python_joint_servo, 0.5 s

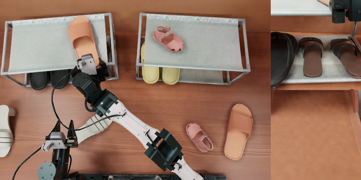R joints 51 136 119 -9 32 14, 485 202 209, 89 26 -38, 27 -96 -1, 92. L joints 18 5 9 -9 17 1, 237 275 214, 100 2 -9, 2 -100 1, 45. Camera 152 6 969, 28 0 -96, 1 -100 0
right.servo_j([0.893, 2.380, 2.082, -0.154, 0.557, 0.249])
right.gripper.move(0.092)
left.servo_j([0.307, 0.086, 0.155, -0.160, 0.294, 0.019])
left.gripper.move(0.045)

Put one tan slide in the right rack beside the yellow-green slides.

right.servo_j([0.883, 2.418, 2.147, -0.177, 0.546, 0.242])
right.gripper.move(0.093)
